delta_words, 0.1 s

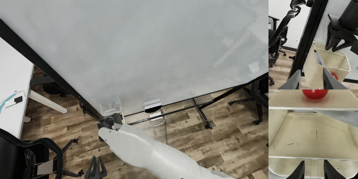R -109 602 123, -8 94 34, -96 1 -27, 25. L -166 593 -59, -9 -9 99, 94 -33 6, 29. Base. Camera 1588, 1 89 46, 100 -2 0

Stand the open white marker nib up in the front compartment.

R right 7 up 39 near 16 ccw 1 tipleft 5 open 1 L right 0 tipaway 0 open 1 B500500502
